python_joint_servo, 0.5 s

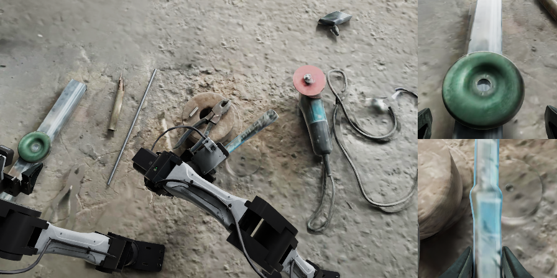R joints 63 121 94 -74 37 108, 253 44 77, 46 -42 -78, -66 -75 1, 25. L joints 80 117 76 -58 55 98, 194 539 64, 79 -23 -57, -25 -97 3, 97. Camera 47 17 1049, 27 4 -96, 15 -99 0
right.servo_j([1.101, 2.114, 1.636, -1.300, 0.647, 1.889])
right.gripper.move(0.025)
left.servo_j([1.395, 2.041, 1.330, -1.009, 0.953, 1.711])
left.gripper.move(0.097)

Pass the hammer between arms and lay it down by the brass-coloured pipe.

right.servo_j([1.104, 1.849, 1.461, -1.131, 0.763, 1.534])
right.gripper.move(0.000)
left.servo_j([1.401, 1.716, 1.103, -1.101, 0.953, 1.732])
left.gripper.move(0.093)
